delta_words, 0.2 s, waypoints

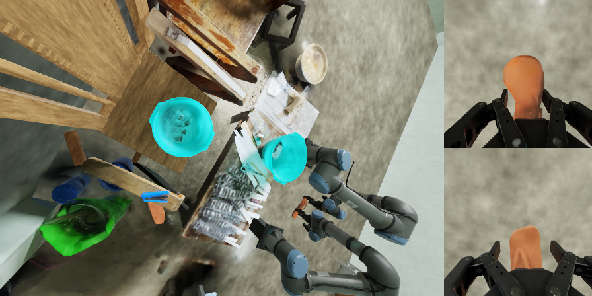R 1291 966 -691, -1 100 -1, 72 0 -69, 88. L 1177 958 -791, 0 100 0, -64 0 77, 61. Camera 1202, 40 91 -14, 92 -40 0

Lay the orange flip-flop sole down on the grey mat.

R left 1 down 7 near 1 tipaway 0 L right 0 tipaway 0 close 41
